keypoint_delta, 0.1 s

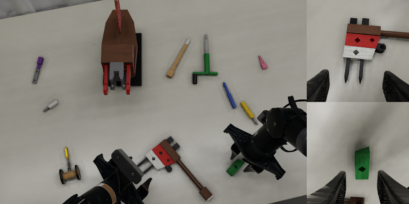R 222 853 142, -19 96 -19, 71 0 -70, 36. L -39 830 113, 46 75 48, 69 4 -73, 63. Camera 904, 0 94 33, 100 0 0

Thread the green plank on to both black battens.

R498511498497500503503500496 L500500500497500503503500497
